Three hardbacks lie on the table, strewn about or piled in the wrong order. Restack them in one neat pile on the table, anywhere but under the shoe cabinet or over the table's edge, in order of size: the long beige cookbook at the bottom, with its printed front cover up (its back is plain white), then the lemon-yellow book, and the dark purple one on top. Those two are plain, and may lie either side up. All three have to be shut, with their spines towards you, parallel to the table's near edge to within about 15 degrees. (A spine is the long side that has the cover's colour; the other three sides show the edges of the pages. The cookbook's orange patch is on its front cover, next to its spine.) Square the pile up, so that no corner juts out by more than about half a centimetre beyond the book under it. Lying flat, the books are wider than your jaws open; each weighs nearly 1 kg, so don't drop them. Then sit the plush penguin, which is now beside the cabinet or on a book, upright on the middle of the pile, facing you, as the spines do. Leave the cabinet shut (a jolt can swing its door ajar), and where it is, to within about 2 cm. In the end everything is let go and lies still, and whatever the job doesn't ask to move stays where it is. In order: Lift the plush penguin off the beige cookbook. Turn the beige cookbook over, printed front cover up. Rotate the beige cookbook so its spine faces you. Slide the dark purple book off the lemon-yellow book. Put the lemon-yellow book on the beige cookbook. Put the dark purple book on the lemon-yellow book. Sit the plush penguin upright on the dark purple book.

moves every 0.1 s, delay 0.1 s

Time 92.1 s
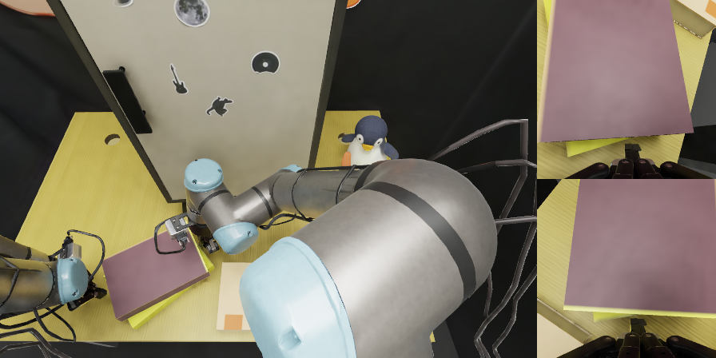C558 R453710331484598490448500586000 L392709298539592493541476412000

R498503499 L503503502
R498503498 L503503502
R497502498 L503502502
R497501499 L504502502
R496500499 L504501502
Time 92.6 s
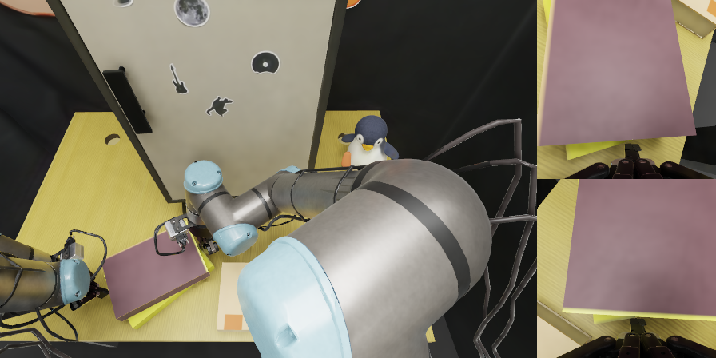C558 R452711330484598490448500586000 L392710299539592493541476412000

R497500499 L504501502
R497499499 L503500502
R497499498 L503500501
R497499498 L502500501
R498499498 L502499501
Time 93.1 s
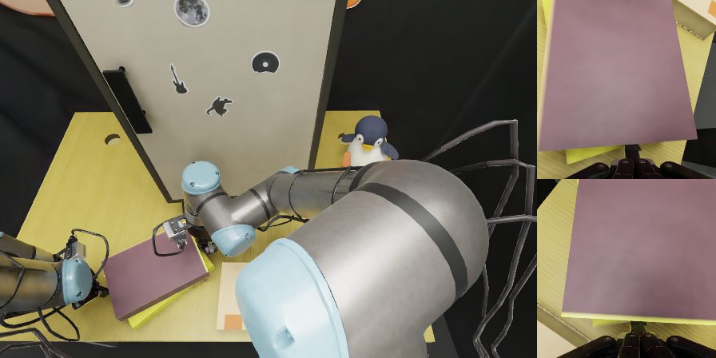C558 R451711330484598490448500586000 L393710299539592493541476412000

R498499498
R498499498
R498499498
R498499498
R498499498
R498499498
R498499498
R498499498
R497498498 L502498502
R496497498 L502497502
R496493498 L501493503
R496489498 L501489503501501499500
R493488498499502501500 L497489507501503499500
R491487498500504501500 L493490511501505499500
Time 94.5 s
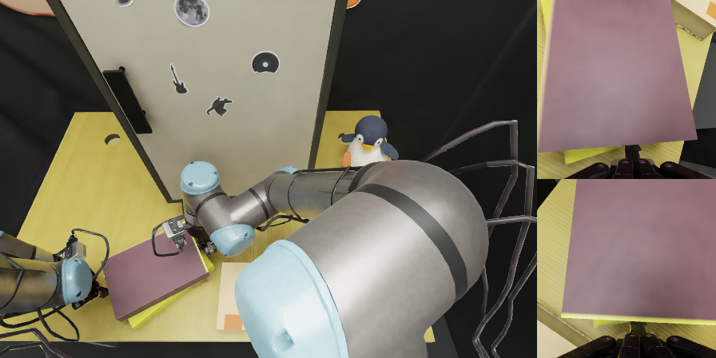C558 R451711330485598490449500586000 L394710299538592492541475412000

R488489498500506501500 L488493514501506499500
R487492498500507501500 L485495516501507500500
R487493498500507501500 L486496516501507500500
R486494498500507501500 L485498517501507500500
R485495498500507501500 L485499517500508499500
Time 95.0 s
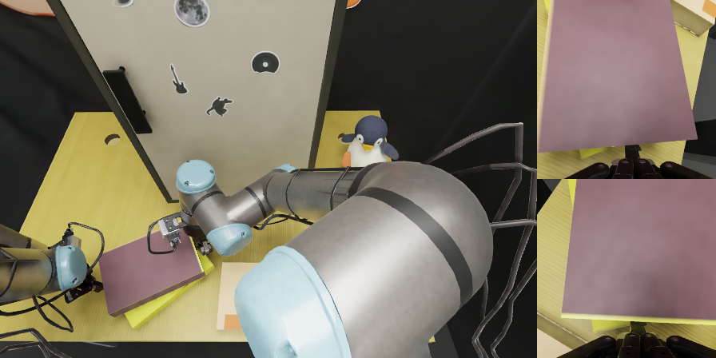C558 R450709330484598491454501589000 L390707302538592490536476410000

R486496498500507501500 L486499516500507499500
R485497498500507501500 L485499517500508499500
R485498497500508501500 L485499517501508499500
R485498497500507502500 L486499516501507499500
R485498497500507502500 L486499517501507499500
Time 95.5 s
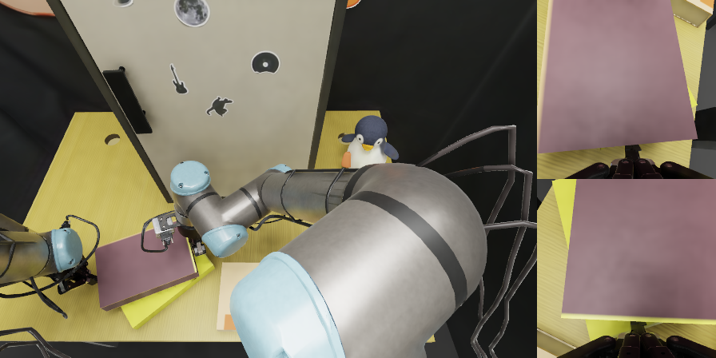C558 R447708329484598492460501592000 L386707306537592487529475408000

R484497497500507502500 L486499517500507499500
R485497498500507501500 L487499516500507500500
R484497498500507501500 L486500516500508500500
R484497498500507501500 L486500517500508499500
R485497498500507501500 L487500516500507499500
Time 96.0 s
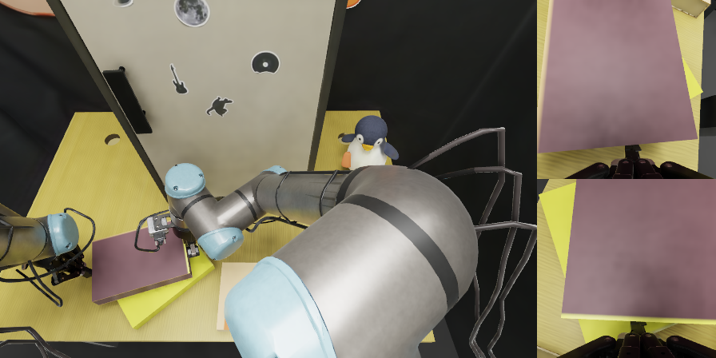C558 R443708329483598494468501595000 L380707311536592484521476405000

R484497498500507501500 L487500517500507499500
R483497498500507501500 L486499517500508499500
R484497498501507501500 L488499516501507499500
R483497498501507502500 L487499516501508499500
R483497498501508502500 L487500517501508499500
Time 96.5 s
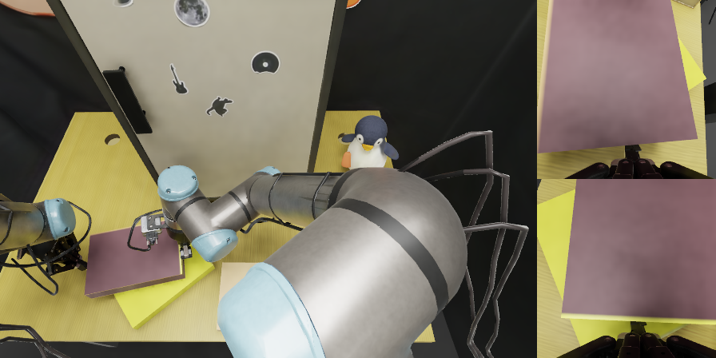C558 R440708329483598495476501597000 L376707315535592482514476404000

R483497498500507502500 L488500516500507499500
R482496498500508501500 L487500517500508499500
R482496498500508501500 L487500517500508499500
R482496498500507501500 L488500516500508499500
R482496498500508501500 L488500517500508499500
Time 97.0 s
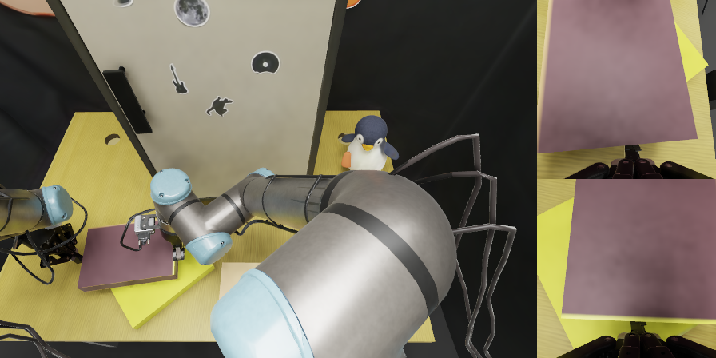C558 R436708328482598497484501599000 L371707320533592479506476403000

R481497497500508501500 L487500518500508499500
R482497498500507501500 L488500517500508499500
R481497498500508501500 L488500517500508499500
R481496498501508502500 L488500517500508499500
R482496498501507502500 L489500516500508499500
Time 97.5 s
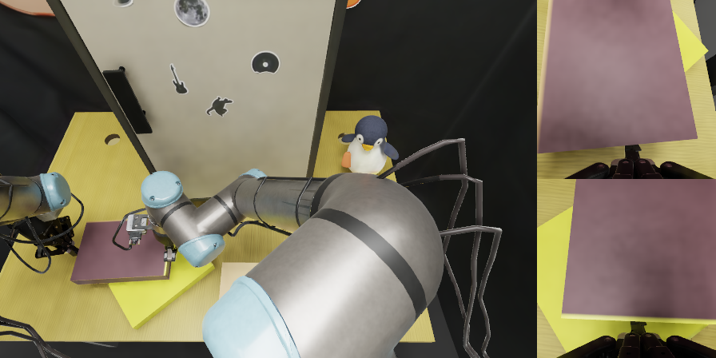C558 R432708328482598498492501600000 L367707325531592477498476403000

R481496498501507502500 L489500516500508499500
R481496499501507502500 L490500515500507500500
R482496499500507501500 L490500514500507500500
R484496499500506501500 L492500512499506500500
R485496499500505501500 L493500511499506499500
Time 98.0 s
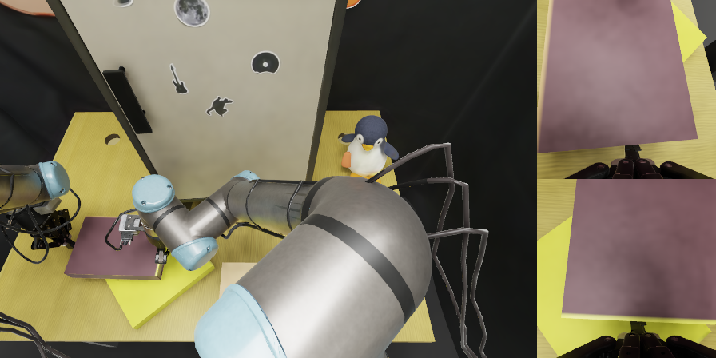C558 R428708327482598500500500600000 L363707330529592474490476403000

R486496499500505501500 L494500510499505499500
R486496499501505501500 L495500510500505499500
R487496500501504501500 L496500509500505499500
R487496500501504501500 L496500509500504499500
R489496500500503502500 L497501507500504499500
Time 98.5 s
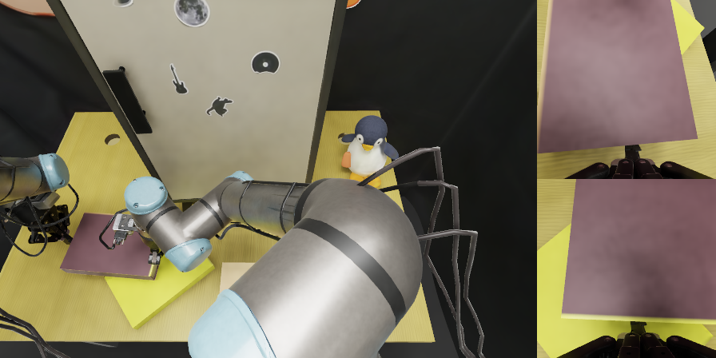C558 R426708327482598500505500600000 L360707333527592473485476404000

R489496500500503502500 L498501506499503499500
R489496500500503502500 L498501506499503499500
R490496500500503502500 L498500505499503499500
R490496500 L499500505
R490496500 L499500505
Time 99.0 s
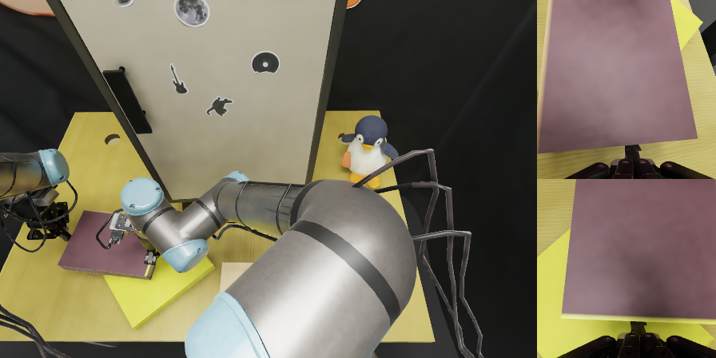C558 R424708327482598501509501600000 L359707335526592472482476405000

R491496500501502501500 L499500504500502499500
R491496500 L500500504
R491496500 L500501503500502499500
R492496500501502501500 L500501503
R492496500 L500501503499502499500
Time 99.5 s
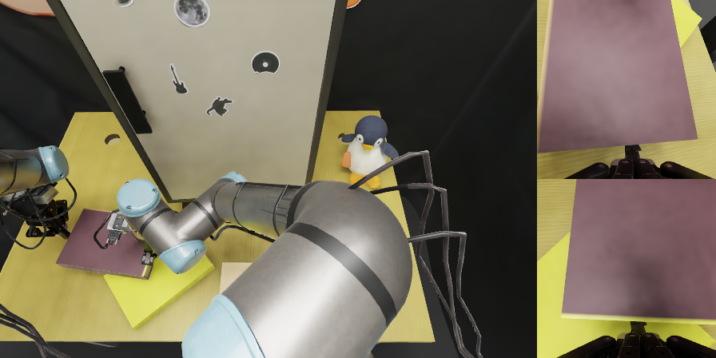C558 R422708326482598502511500599000 L358707336526592471480476405000

R492495500 L500501503
R492495500500502501500 L500500502
R492495501 L500500502499502499500
R492496501 L501500502
R492496501 L501500502
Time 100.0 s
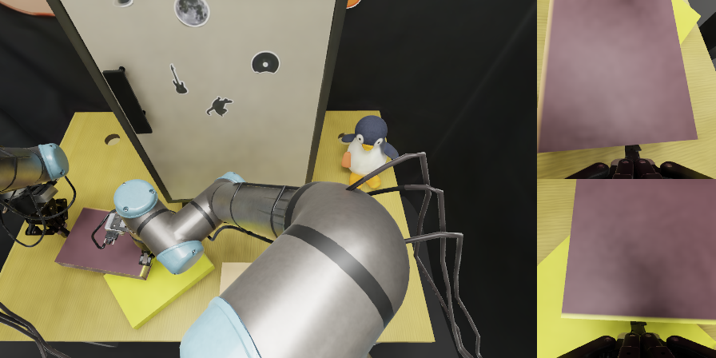C558 R421708326483598502513500599000 L357707337525592471478476405000

R492496500500501502500 L501501503500502499500
R493496500 L501501502
R493496500 L502501502
R494496500 L502501501
R494496501 L502500500
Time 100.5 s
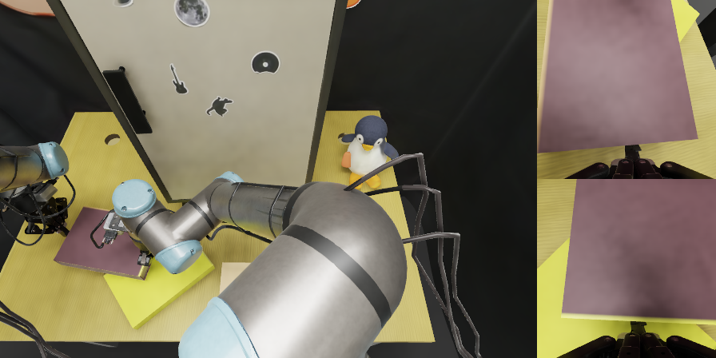C558 R421708326482598502514501599000 L356707338525592470477476406000

R495496501 L503500500
R495496501 L503500500
R495496501 L503500500
R495495501 L503500500
R495495501 L503500500
R490495501501503501500 L499500505499503499500
R485495500501505501500 L496500509499505499500
R483495500501506501500 L494501512499506499500
R480496500501508501500 L492501514499508499500
R478496500501509501500 L491501516500509499500
R479496500501508501500 L491501515500508499500
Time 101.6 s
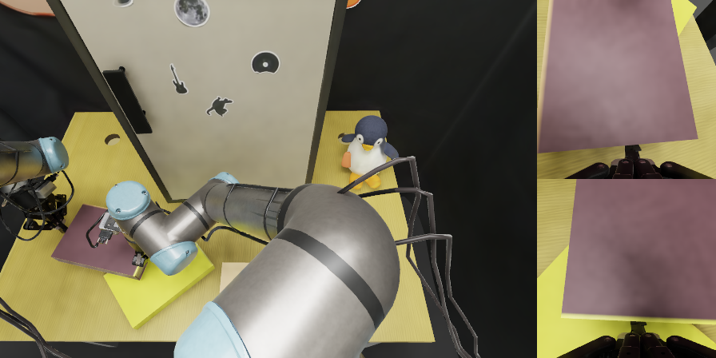C558 R418708326483598503518500598000 L354707341524592469473476407000

R478496500501509501500 L491501516500509499500
R477495500501509502500 L491501517499509499500
R478495500500508502500 L492501516499508499500
R477495501500509502500 L491501517499509499500
R476495501500509501500 L491501517499509499500
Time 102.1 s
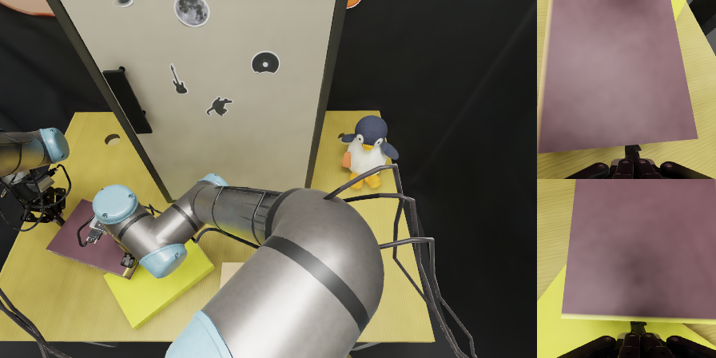C558 R412708326483598505528500596000 L350707346521592467464476410000

R477496501501509501500 L492501516499509499500
R476496501501509501500 L491501517499510499500
R475496501501509501500 L491501517499510499500
R476495501501509501500 L492501516499509499500
R475495502501509501500 L492501516499509499500
